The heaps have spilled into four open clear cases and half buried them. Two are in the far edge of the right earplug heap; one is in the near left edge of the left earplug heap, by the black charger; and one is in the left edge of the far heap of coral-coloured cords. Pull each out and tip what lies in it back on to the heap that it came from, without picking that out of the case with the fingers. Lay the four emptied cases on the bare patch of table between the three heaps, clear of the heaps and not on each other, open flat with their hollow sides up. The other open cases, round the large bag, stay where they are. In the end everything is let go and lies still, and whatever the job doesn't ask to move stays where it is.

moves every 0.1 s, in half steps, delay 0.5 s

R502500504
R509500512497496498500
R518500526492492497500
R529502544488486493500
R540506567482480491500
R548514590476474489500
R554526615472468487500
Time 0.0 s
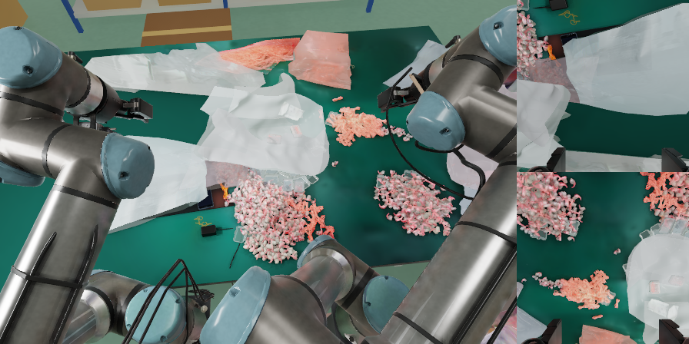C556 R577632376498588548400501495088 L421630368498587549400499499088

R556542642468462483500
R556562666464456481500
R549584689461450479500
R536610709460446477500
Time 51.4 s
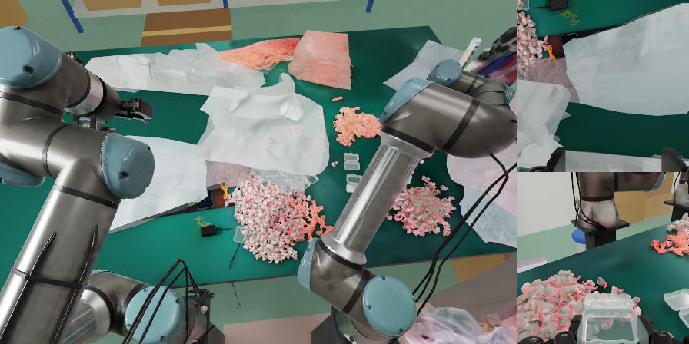C556 R613719396456553427416505554053 L421630368498587549400499499087

R494508525503510500490
R499504512
R501500506
hold
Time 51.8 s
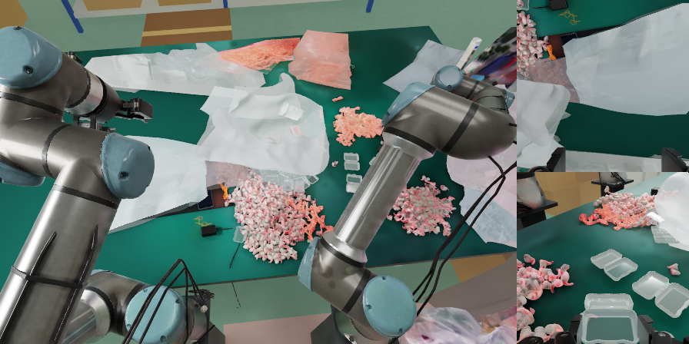C556 R605727413437557448437501577053 L421630368498587549400499499087

hold
hold
hold
hold
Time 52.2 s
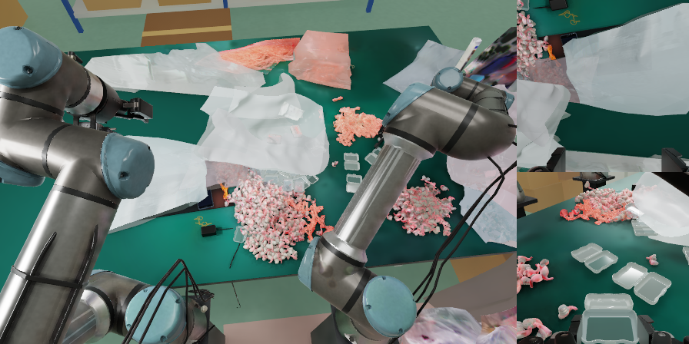C556 R605727415435557450439501579053 L421630368498587549400499499087

R500510500
R500518500
R500528500
R498534499
R500534497
R500530497
R500524497
R500518497
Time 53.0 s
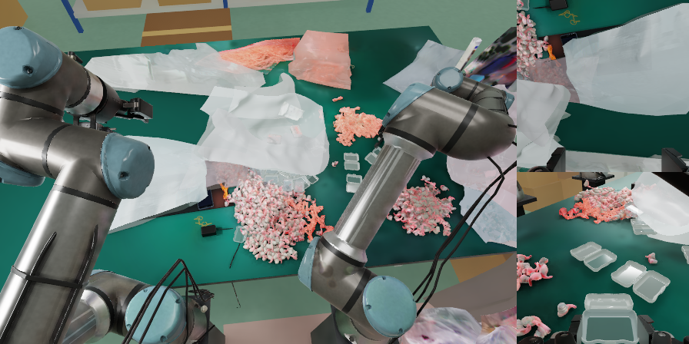C556 R605728416435558450439500580053 L421630368498587549400499499087

R498512499
R498508499
R498504499499500502515
R498502499499500502515
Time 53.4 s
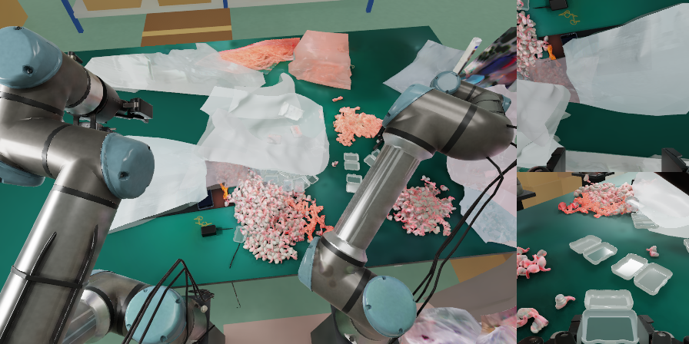C556 R605732416435558450439500579053 L421630368498587549400499499087

R498502499499500502515
R498500499500502500515
R506494505500502500510
R513488510
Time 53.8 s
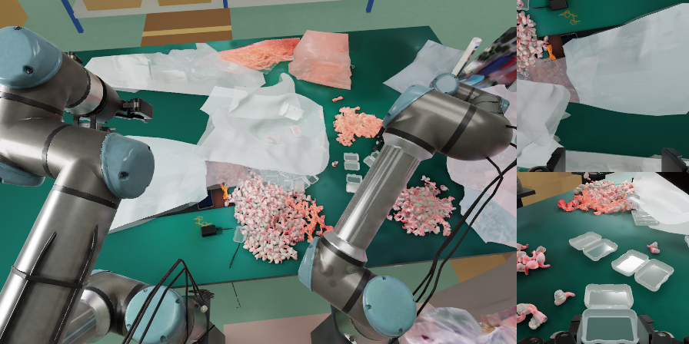C556 R605733416435558450439500579053 L421630368498587549400499499087

R533468522
R551450538
R563426547505500494500
R571404553510498487500
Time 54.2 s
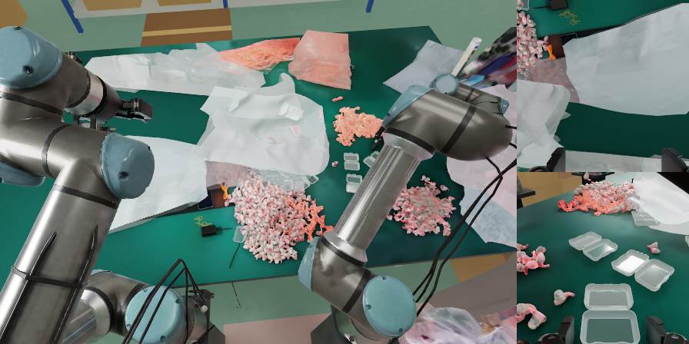C556 R605733416435557450439500580068 L421630368498587549400499499087

R572390554514498481500
R573380552517500478500
R557404540514500481500
R540430527511500486500
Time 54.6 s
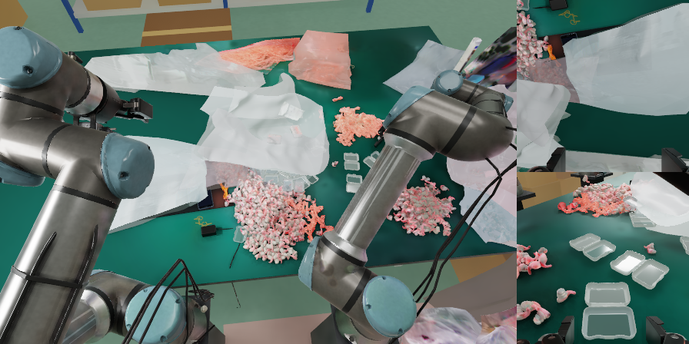C556 R609729419434557451440500580068 L421630368498587549400499499087

R524458515506500492500
R511476508
R506486505
R503490502
